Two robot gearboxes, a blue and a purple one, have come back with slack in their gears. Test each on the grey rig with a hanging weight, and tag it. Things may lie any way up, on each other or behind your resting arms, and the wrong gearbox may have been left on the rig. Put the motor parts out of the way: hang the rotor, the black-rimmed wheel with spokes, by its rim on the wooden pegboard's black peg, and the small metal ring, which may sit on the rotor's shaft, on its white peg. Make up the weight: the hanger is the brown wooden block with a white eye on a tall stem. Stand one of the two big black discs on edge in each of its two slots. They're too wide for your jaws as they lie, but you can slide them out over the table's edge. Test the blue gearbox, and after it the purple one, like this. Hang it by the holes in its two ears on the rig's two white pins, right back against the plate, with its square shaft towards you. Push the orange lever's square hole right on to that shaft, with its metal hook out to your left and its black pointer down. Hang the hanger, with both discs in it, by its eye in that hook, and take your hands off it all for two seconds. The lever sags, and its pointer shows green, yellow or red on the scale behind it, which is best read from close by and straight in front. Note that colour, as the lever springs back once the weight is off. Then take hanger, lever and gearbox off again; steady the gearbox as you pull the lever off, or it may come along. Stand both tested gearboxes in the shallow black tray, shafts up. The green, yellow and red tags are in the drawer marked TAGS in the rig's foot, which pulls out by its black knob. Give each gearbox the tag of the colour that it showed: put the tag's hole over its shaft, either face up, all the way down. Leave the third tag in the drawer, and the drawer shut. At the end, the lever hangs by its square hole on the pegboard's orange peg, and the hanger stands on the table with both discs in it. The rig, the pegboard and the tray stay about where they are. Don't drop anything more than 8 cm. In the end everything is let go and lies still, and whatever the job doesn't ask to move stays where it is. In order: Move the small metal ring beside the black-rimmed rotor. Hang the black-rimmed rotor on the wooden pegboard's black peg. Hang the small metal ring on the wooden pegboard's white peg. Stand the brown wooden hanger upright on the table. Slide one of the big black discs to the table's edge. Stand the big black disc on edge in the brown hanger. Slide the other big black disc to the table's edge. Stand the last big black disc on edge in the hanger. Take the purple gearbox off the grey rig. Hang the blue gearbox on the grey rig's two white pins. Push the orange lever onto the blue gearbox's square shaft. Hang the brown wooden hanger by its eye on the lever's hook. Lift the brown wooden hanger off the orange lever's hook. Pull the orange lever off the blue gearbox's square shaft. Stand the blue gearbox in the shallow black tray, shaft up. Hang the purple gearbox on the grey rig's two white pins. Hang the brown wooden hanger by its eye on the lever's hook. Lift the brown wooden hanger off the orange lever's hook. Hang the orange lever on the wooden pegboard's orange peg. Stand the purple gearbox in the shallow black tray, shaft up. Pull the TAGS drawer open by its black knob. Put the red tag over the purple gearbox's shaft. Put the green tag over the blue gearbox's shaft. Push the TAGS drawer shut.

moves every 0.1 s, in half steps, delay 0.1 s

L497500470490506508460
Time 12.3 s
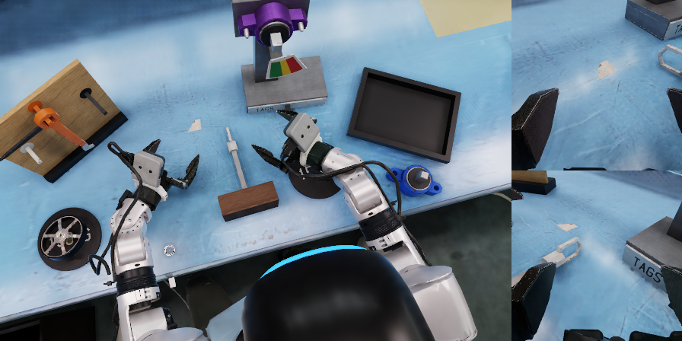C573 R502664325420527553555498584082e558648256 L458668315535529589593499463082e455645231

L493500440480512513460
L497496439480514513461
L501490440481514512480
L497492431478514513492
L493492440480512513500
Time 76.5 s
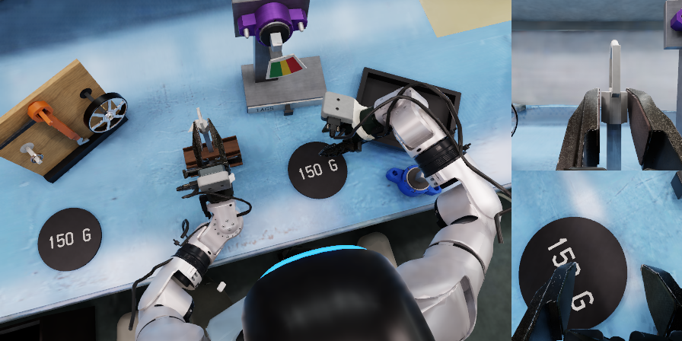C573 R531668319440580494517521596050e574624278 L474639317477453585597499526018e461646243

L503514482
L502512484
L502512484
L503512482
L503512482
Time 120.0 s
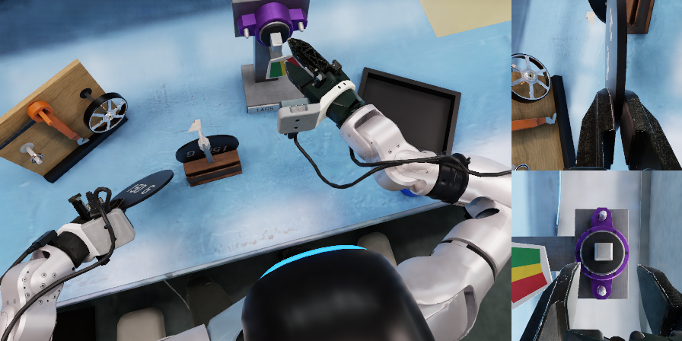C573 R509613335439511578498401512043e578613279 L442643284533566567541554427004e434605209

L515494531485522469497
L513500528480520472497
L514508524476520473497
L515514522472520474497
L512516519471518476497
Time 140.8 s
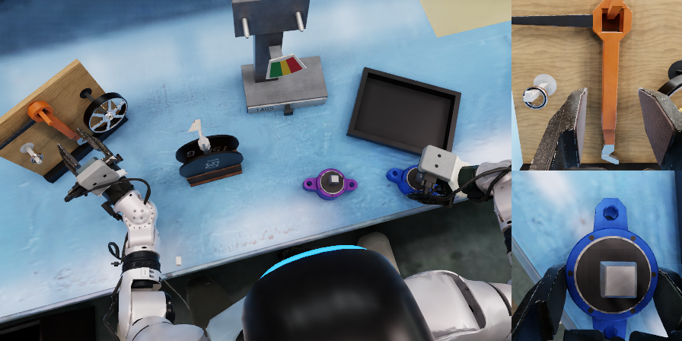C573 R578674299453587516537503593060e591618246 L414645312433473569572498570037e453643239

R447408538533490500490
R431418544544486499490
R426426547546488497490
R424434545546488497490
R427438541547488495490
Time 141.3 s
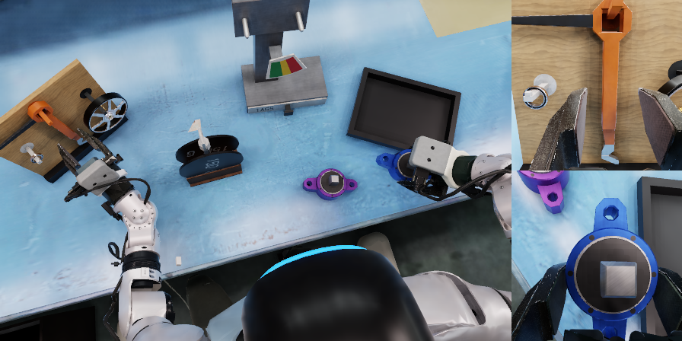C573 R567659305453583531530482594060e592614242 L414645312433473569572498570037e453643239

R430438540547488494490
R429438542547488494490
R427438541547488494490
R428442537545486493490
R429444535545486493490
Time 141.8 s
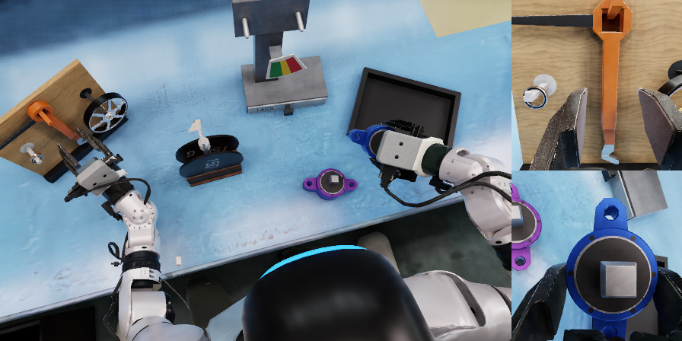C573 R551647313452570552521452585060e592615245 L414645312433473569572498570037e453643239

R429444535545488495490
R429444535545488495490
R429444533545490493490
R431446534545490493490
R434448533545490493490
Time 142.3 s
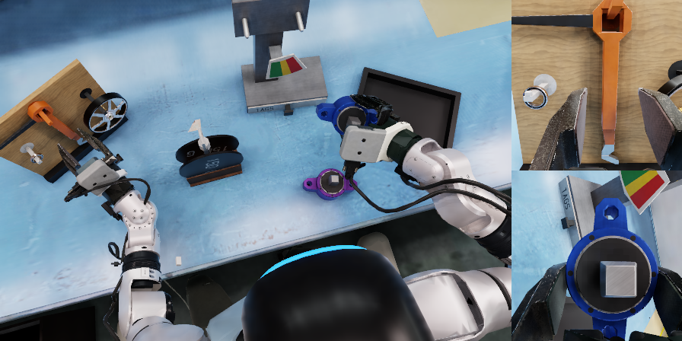C573 R534635321448553567512426566060e590615256 L414645312433473569572498570037e453643239

R436450533543490493490
R435450535545490493490
R433448534545490495490
R433448534545492495490
R437444537547492494490
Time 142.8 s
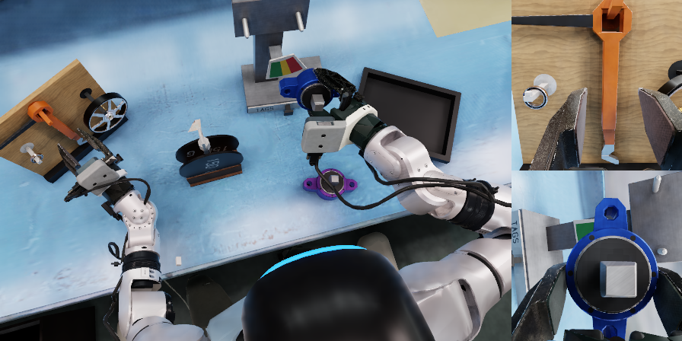C573 R518624328442533575503409542060e584616270 L414645312433473569572498570037e453643239

R437440537549492494490
R456452536538496495490
R472462530527498499490
R487468526520500501490
R488464522518498503490
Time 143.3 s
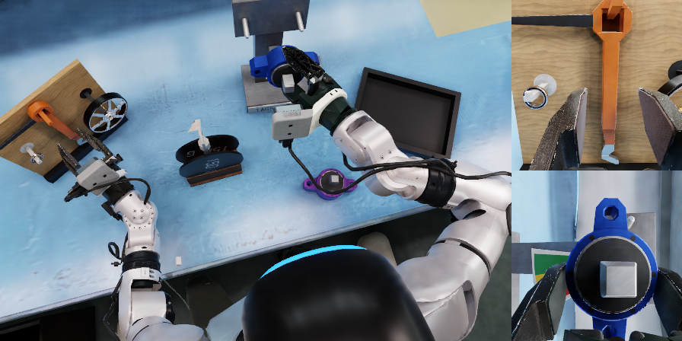C573 R508620334440520577497403523060e576618279 L414645312433473569572498570037e453643239

R487460519518498503490
R487460517518498503490
R487460517518498503490
R490460516517498504490
R491460512517498504490
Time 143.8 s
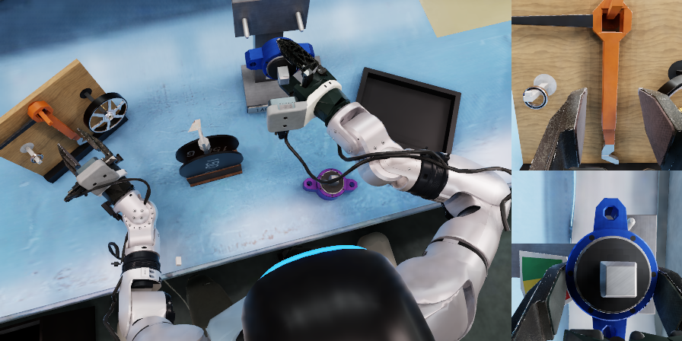C573 R506619338439518577496402519060e574618281 L414645312433473569572498570037e453643239

R494460507515500506490
R495460505513500505490
R495460503513500505490
R495460503513500505490
R495462503514500503490
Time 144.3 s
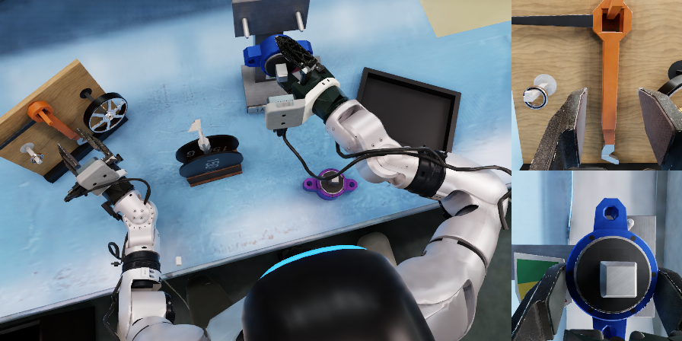C573 R505619339439516577496402518060e573619281 L414645312433473569572498570037e453643239

R498468501512500503490
R500478502507500504490
R500488500
R500494500
hold
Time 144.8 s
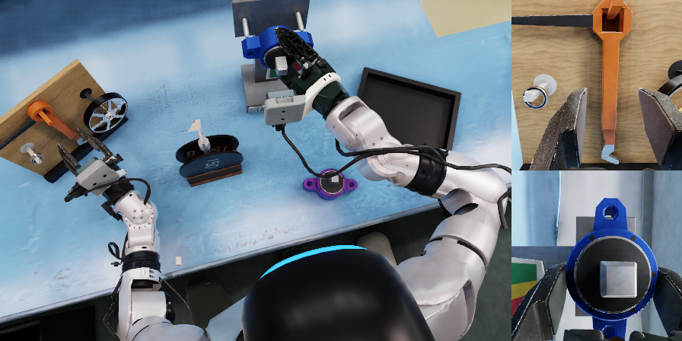C573 R505614339439511578498401513060e573618282 L414645312433473569572498570037e453643239

hold
R499500504
R498498510502498499490
R498498510
R500498506
hold
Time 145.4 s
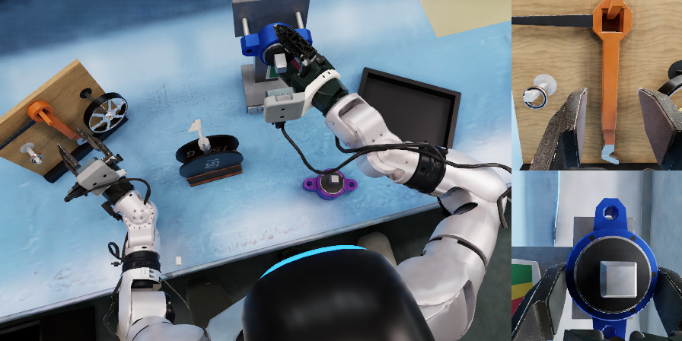C573 R504614340438510578498401511060e573618282 L414645312433473569572498570037e453643239

hold
hold
R501500504
R500502508
R501502511498500500490
R499504510
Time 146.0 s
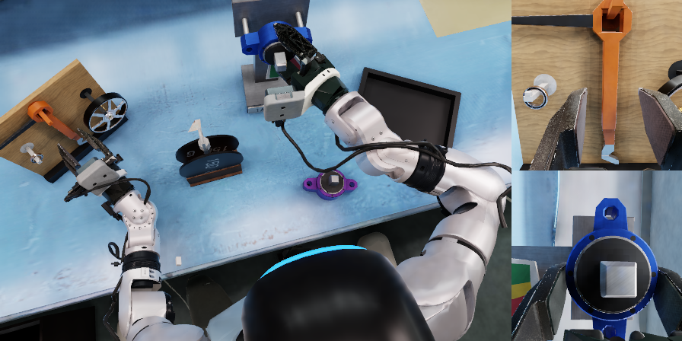C573 R504614341438510578497401511060e573618283 L414645312433473569572498570037e453643239

R498504510
R499502512496500501490
R497504518
R496504524
R497502518
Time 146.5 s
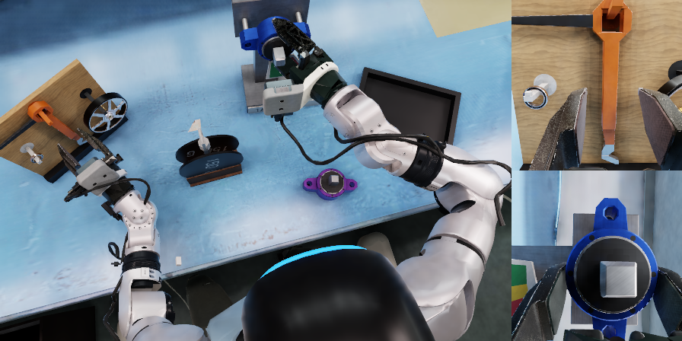C573 R504615344438512577497401513060e571618283 L414645312433473569572498570037e453643239

R497502518
R497502518
R497502520
R497502512
R498502510
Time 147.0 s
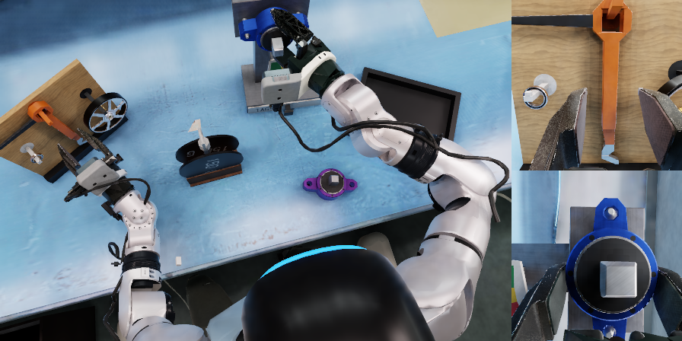C573 R503615348438512578497401513060e570618285 L414645312433473569572498570037e453643239

R497502512
R498502516
R497502514
R498502508
R499500504
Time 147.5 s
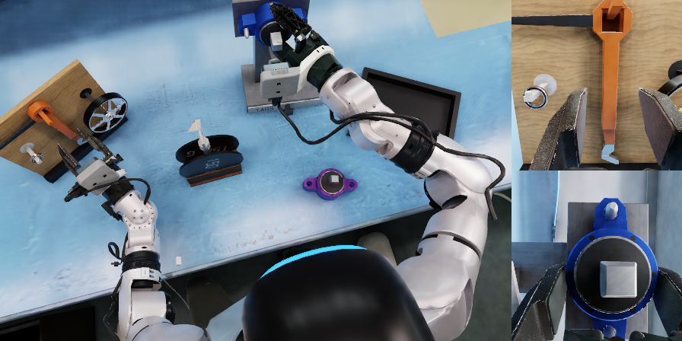C573 R503615350438512577497401513060e568618285 L414645312433473569572498570037e453643239

hold
hold
L494500507500498500489
L490500516500494502489
L485498517500494502494
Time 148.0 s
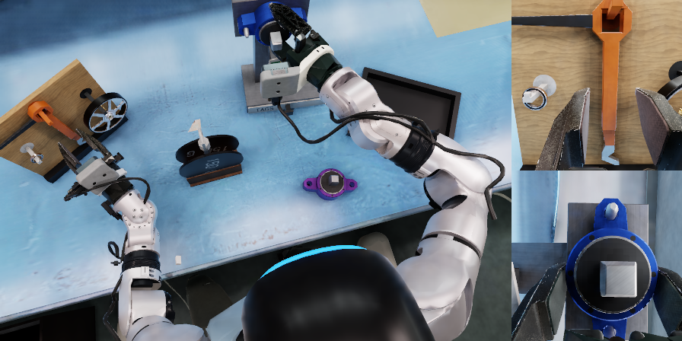C573 R503615350438512577497401512060e568618286 L414645313432473568571498570030e453643240

L486500513
L487498511
L486496515
L486496515
L484496514
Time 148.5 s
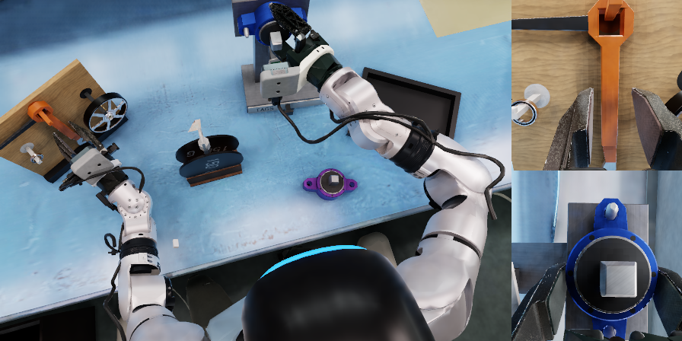C573 R503615350438512577497401512060e568618286 L411644316432472567570500571027e453641246

L487498511
L489498510
L492498508
L494498507
L497500505
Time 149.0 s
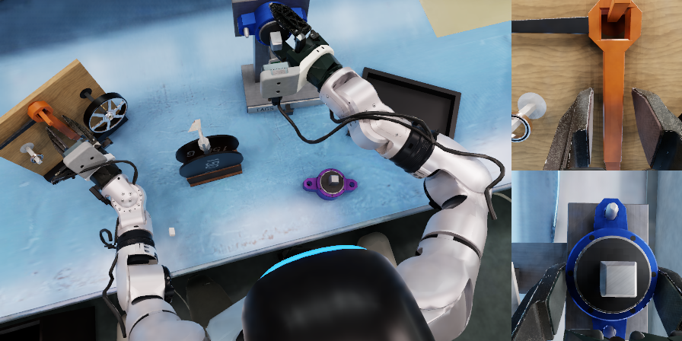C573 R503615350438512577497401512060e568618286 L408643319431472567570500571027e453640249

hold
R500502502498500500519 L501498502500500498473
R500500502498500500519 L503498503500502498473
R500502502498500500515 L503498503500502498487
R502512500 L501498502502500500488
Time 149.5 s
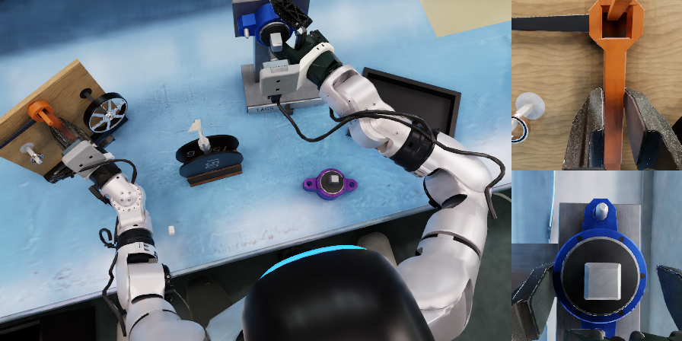C573 R503613351437510577498401511076e568617286 L408644319431473567570500571013e453640250

R502514500 L501498502500500500488
R500512500
R500510500
R513504472 L506492491
R527498445 L513486483
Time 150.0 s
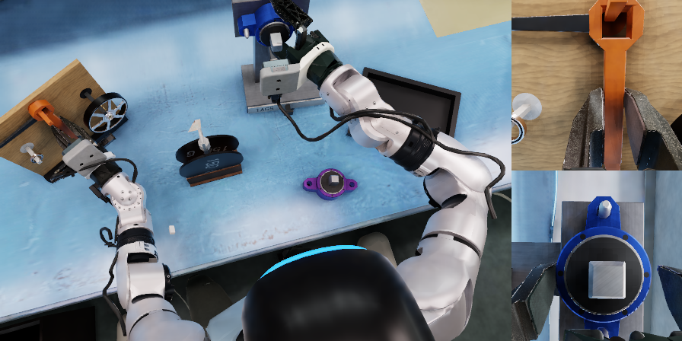C573 R503615350438512577497401512077e569617285 L408644319431473568570499571013e453640249

R522490446 L516482488
R513468443503490505474 L521486491
R512458439501486504474 L522492485
R514454431501482504486 L524496479
R507450425500478506500 L526492480
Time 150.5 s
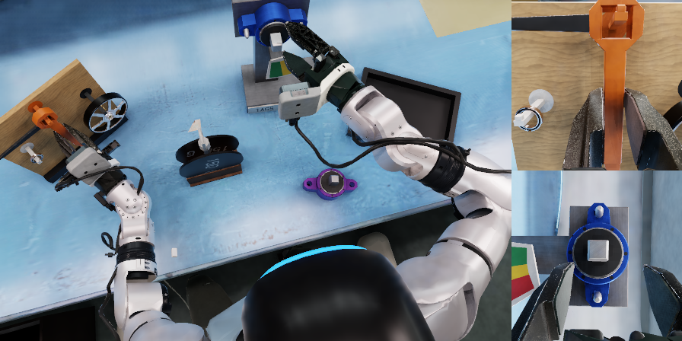C573 R509611339435512575497401513053e578615279 L412643315431474567570499572013e452642242

R508450428500478506500 L526492480
R509446426500478506500 L524494477
R509446426500476506500 L524492479500504502490
R509446426500476506500 L523488481500508500490
R509444426500476506500 L525486484500510498490
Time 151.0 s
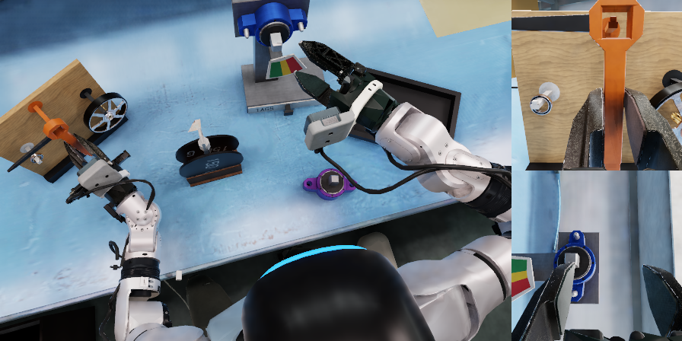C573 R512601324424511564497401514052e586608270 L417642310432474568571499570013e452643235

R511444426504468507500 L523482489498520493490
R517446428506460508500 L522476495493532488490
R522452440510456509500 L523470498492540483490
R525468451511456507500 L525470500492540482490
R525488461507456506500 L521470497492540482490
